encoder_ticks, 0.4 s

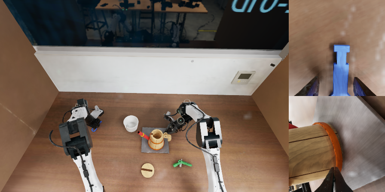R joints 8 150 119 -85 -52 -38, 391 -61 42, -38 74 -55, 33 -45 -83, 0. L joints 23 132 98 -45 10 47, 454 408 15, 23 -10 -97, -42 -91 -1, 37. Camera -45 70 889, 66 1 -75, 3 -100 1
2136,3758,3405,1076,1452,1615,0,2306,3546,3160,1532,2159,2579,37

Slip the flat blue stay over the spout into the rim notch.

2136,3758,3405,1076,1452,1615,0,2297,3545,3158,1529,2156,2579,38
